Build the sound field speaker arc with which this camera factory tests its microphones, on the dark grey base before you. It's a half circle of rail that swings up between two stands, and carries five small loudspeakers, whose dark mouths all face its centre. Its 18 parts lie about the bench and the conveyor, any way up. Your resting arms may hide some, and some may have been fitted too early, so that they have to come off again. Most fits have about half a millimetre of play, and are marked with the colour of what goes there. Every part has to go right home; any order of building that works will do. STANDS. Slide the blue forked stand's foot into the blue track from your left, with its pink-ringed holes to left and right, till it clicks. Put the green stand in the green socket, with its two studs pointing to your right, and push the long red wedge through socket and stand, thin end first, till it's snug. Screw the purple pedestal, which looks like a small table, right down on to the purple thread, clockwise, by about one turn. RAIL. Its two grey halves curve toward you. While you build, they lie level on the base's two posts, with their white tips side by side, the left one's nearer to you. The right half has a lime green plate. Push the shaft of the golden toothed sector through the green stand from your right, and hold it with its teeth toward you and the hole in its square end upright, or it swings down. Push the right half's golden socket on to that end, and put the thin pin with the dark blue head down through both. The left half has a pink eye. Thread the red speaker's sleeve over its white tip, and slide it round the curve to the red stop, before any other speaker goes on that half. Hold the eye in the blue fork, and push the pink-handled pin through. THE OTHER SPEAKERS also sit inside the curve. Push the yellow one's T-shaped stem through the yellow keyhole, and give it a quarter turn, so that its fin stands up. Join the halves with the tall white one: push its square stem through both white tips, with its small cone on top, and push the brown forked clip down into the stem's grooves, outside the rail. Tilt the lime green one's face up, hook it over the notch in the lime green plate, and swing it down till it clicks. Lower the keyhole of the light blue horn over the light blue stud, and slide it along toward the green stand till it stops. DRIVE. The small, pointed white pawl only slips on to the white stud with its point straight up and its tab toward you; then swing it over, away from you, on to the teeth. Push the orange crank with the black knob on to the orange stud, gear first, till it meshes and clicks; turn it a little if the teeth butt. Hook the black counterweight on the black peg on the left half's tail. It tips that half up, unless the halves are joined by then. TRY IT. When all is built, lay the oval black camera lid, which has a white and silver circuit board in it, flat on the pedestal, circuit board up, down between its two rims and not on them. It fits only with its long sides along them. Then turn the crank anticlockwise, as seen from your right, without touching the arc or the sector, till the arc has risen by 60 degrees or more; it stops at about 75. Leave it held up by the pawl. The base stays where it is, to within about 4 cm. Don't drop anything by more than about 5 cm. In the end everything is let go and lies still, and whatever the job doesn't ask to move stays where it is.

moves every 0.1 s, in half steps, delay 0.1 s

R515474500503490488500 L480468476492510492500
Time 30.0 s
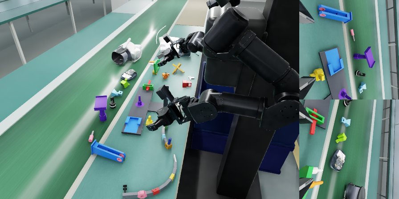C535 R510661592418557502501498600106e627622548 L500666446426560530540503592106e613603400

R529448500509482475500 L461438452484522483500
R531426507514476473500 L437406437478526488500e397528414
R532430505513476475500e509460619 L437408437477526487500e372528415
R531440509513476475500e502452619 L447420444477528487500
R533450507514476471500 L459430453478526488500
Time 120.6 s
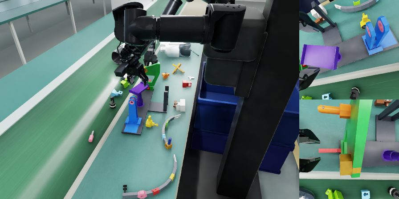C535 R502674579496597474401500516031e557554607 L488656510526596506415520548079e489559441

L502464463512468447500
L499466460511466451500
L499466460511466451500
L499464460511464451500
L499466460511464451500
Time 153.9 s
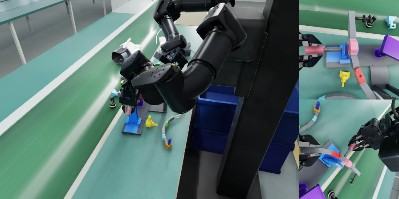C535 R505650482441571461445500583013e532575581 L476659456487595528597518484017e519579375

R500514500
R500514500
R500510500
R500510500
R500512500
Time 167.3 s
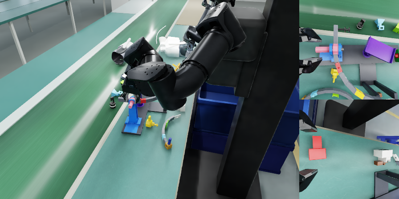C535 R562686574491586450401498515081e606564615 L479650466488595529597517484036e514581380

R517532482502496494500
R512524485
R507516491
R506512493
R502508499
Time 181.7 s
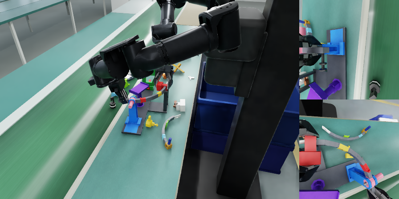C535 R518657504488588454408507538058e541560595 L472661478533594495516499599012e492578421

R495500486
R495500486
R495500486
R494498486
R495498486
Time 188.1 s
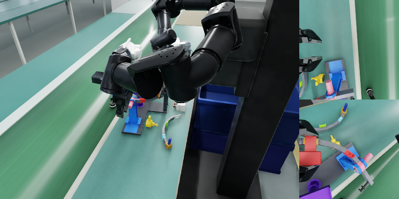C535 R508659490468588465430502571058e532570583 L472648437489599512533493594032e520567371

R491502487499516502490
R489502489499516502490
R486502490499518502490
R484502489499518502490
R489504489499510502490
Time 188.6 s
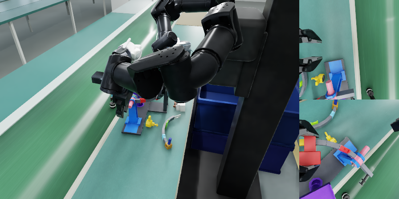C535 R506659488462588471441501581058e532574580 L472648437489599512533493594032e520567371

R489504489
R488502490
R488500490501500502490
R488502490
R490502491
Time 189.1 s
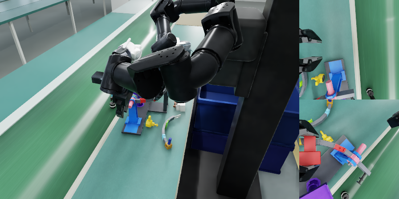C535 R503659486460588473444500583058e531576578 L472648437489599512533493594032e520567371

R488502490499510502490
R488502492499520502490
R490502491499522502490
R490502491500520500490
R490502491500520500490
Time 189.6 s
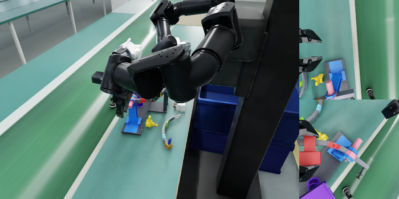C535 R500660485455587479455498589058e530579575 L472648437489599512533493594032e520567371

R488500490498518501490e507530489
R490502491498510499490e507524491
R488502492
R487500494
R488500492500502500490
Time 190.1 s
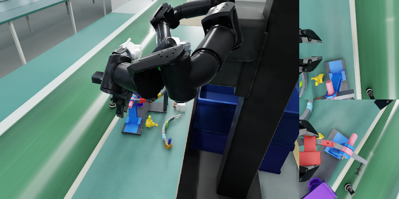C535 R497660484454587483464499593058e531583573 L472648437489599512533493594032e520567371

R486500492
R487500494500504500490
R487500494500510500490
R485500494499516502490
R488502492499518502490e506526485
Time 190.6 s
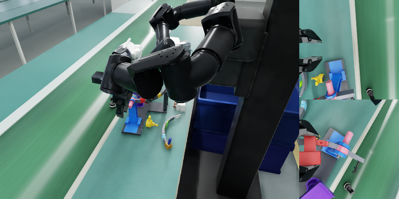C535 R494660483453587486469499595058e530584571 L472648437489599512533493594032e520567371

R489502495500516500490e506524487
R487502494498514499490
R487500494498512499490
R489500495500508500490
R489500495
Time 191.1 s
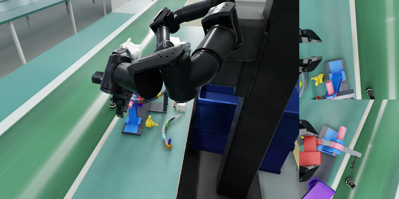C535 R491660482451587492481499598058e531588568 L472648437489599512533493594032e520567371

R495500496
R503502497
R505500497
R502500499
hold
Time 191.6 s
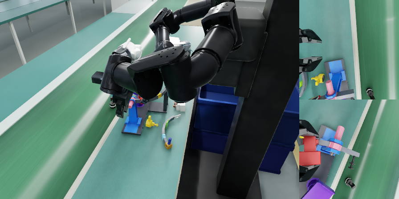C535 R490660482451587493483498598058e530588567 L472648437489599512533493594032e520567371

hold
hold
R502502499500498500521
R502502499500498500521
R502502501500500500516
hold
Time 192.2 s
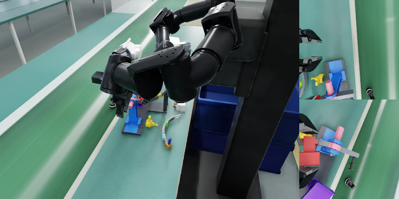C535 R490659482450586492482499598075e531588567 L472648437489599512533493594032e520567371

hold
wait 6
R512478501
R524458504
R528444506
R526444511
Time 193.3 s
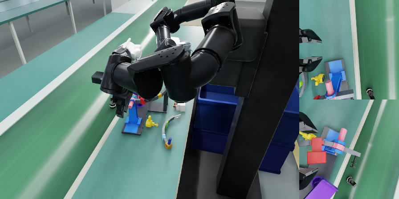C535 R494655483451587493482498598077e532587570 L472648437489599512533493594032e520567371

R533452555498500506500
R538460596497502512500e539458598
R543468622499506512500e559450616
R545466622501504513500
R545466622499504512500
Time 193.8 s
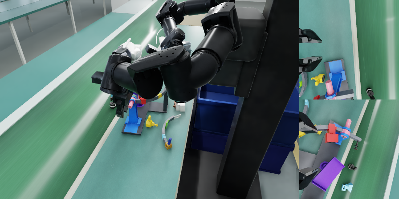C535 R504645501444583492484499599077e541579588 L472648437489599512533493594032e520567371

R548468621499504510500
R549476623499506510500
R546480625499506512500
R550498628499506510500
R550510628499508510500
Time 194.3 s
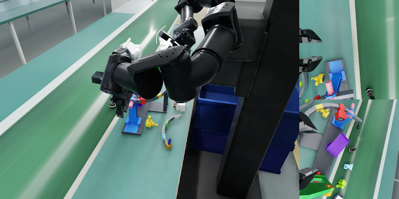C535 R515638529435575491485499599077e574569611 L472648437489599512533493594032e520567371

R552522628500508508500
R554528629500508508500
R552530626500510508500
R553530625500510506500
R546526604501508504500e613474450
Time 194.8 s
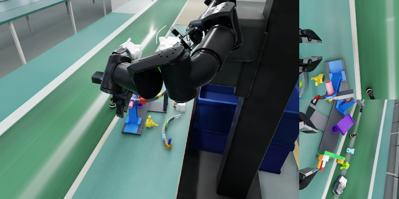C535 R526642558427567491487500599077e618559612 L472648437489599512533493594032e520567371

R540522590501508504500e585484457
R521512566500506506500
R517510552501506504500
R511508526
R507506512
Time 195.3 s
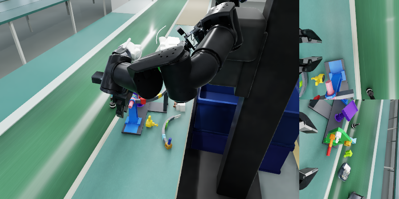C535 R533646575423564494492500600077e635555604 L472648437489599512533493594032e520567371

hold
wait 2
L514510510504500509507
L528520520505500518508
L552534529506500522506
L563540536509500527500
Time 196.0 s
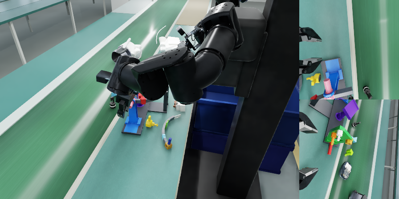C535 R533646576424564494492500600077e636555604 L473650440478597514533494594038e523567369

L580546543510502530500
L587552545510502532500
L591554546510500530500
L590554543511500528500
L587554545510502525500
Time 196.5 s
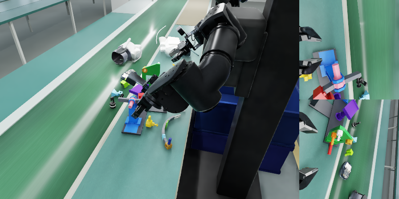C535 R533646576424564494492500600077e636555604 L486659451447582522534498594040e530573366

L588554543510502524500
L582554541510500525500
L581556539509500527500
L573552537508500525500e534596541
L568548531505500520500e543584539
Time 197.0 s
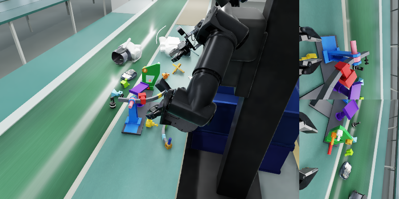C535 R533646576423564494492500600077e636555604 L502669462426560529535499594040e532593374

L550536522506498516500
L539528517505500512500
L521516508
L510508503
hold
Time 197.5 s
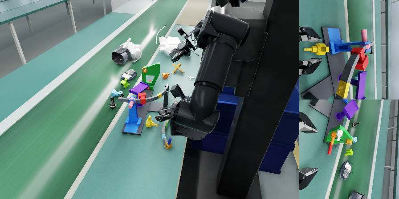C535 R533646576423564494492500600077e636555604 L511675467419550531535500594040e538605380

hold
L484512506
L465524513
L456522515
L461518514
L472514511
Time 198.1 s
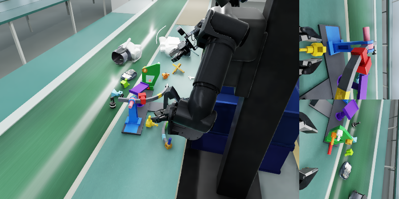C535 R533646576423564494492500600077e636555604 L506679469419550531535500594040e537607382

L479510509
L486506505e505506504
L489504503e508506502
L498504501
hold
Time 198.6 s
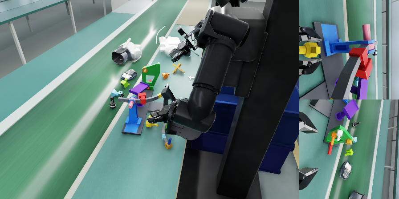C535 R533646576423564494492500600077e636555604 L501681471419550531535500594040e537608384

hold
hold
hold
L500500500500500500467
L500500500500500500467
L500500500500500500477
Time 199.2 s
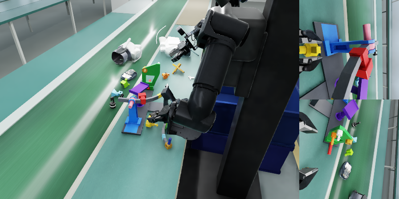C535 R533646576423564494492500600077e636555604 L501681471419550531535500594023e537608384

L502500501500500500492
L500500500500500500492
L500500500500500500492
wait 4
L500494500
L500490500
L498482499
L499478498
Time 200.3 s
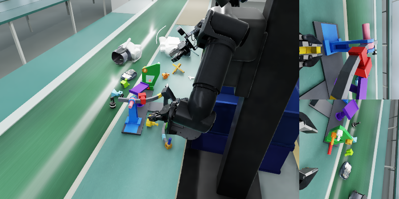C535 R533646576423564494492500600077e636555604 L502680471419550531535500594016e537608384

L499474498
L499472498
L494476492498498499490
L489480487
L482488476496494501490
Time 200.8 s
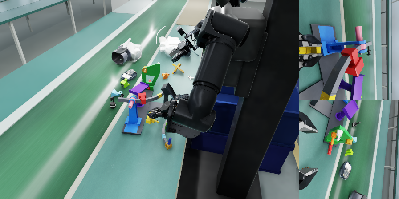C535 R533646576423564494492500600077e636555604 L502675470419551530535500594016e536605381

L476494466495492503490
L475498464496492501490
L476498460494492500490
L468496452493492502490e510480478
L464494442491490502490e511476474
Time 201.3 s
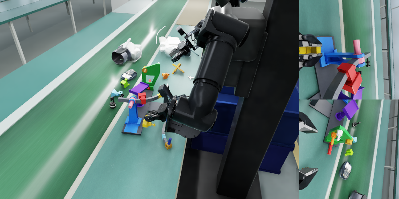C535 R533646576423564494492500600077e636555604 L496674462417552523529505596016e535601378

L460494429489488501490
L457492424487488501490
L453488421487488501490
L453482423489490503490
L452476425486492505490
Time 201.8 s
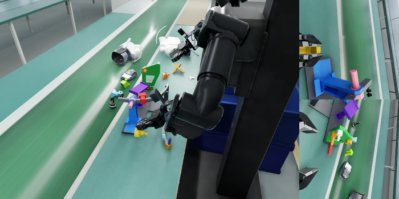C535 R533646576423564494492500600077e636555604 L487673444416553509520515597016e536593372

L452474425486492505490
L451466428486494505490
L454464427486494505490
L451458430486496505490
L450458434486498505490
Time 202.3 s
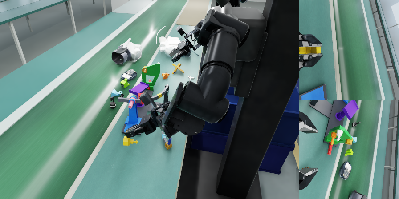C535 R533646576423564494492500600077e636555604 L476667426414552498514527595016e536581366

L446450439484500506490
L448446442484500506490
L444436455484504506490
L442430463483506508490
L438424483485510508490
